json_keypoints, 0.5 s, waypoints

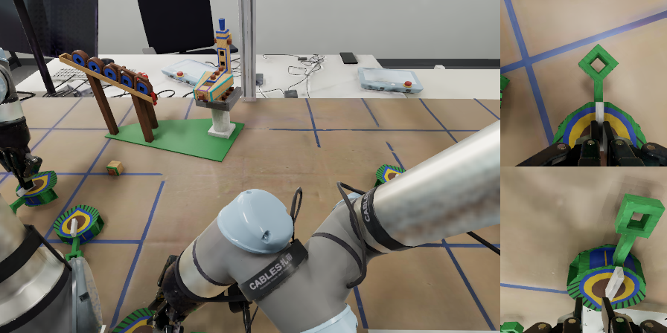R 121 135 83, -3 57 -82, -99 -14 -6, 21. L 427 547 83, -24 8 -97, 32 95 -1, 7. Camera -67 -31 587, 74 2 -67, 2 -100 -1
{"right": {"points": [123.8, 67.0, 181.3, 140.6, 138.1, 84.0, 100.5, 132.4, 81.4]}, "left": {"points": [456.2, 537.3, 199.0, 431.3, 559.2, 82.9, 422.7, 533.8, 83.1]}}

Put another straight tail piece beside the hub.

{"right": {"points": [96.0, 39.4, 177.2, 117.9, 114.5, 83.9, 76.9, 115.3, 84.0]}, "left": {"points": [456.2, 537.3, 199.2, 430.4, 556.2, 83.1, 423.9, 537.0, 83.2]}}
